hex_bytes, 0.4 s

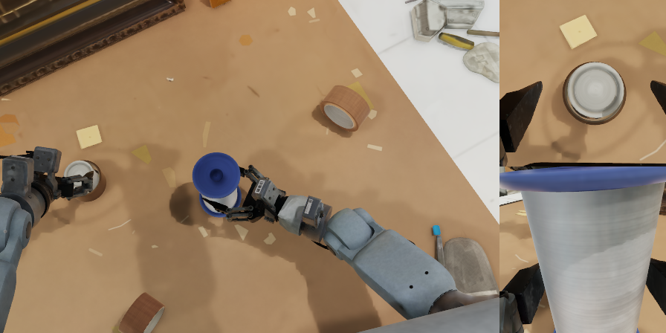R -74 1098 322, -90 17 39, 40 1 92, 74. L -361 1073 343, 8 82 57, 99 0 -14, 90. Camera 1190, 0 95 31, 100 0 0

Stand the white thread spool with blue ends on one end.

7FD803807801800801AC58008008008008008001B9
